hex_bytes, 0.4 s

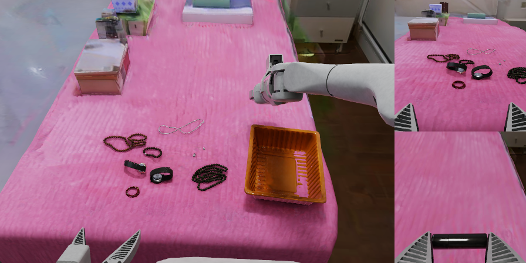R 206 687 886, 3 69 73, 100 0 -3, 72. L -207 701 403, 7 39 92, 100 -3 -7, 119. Camera 805, -1 69 73, 100 2 0

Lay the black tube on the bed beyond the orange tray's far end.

7318BC9EC7E680781B727800800800800800800028
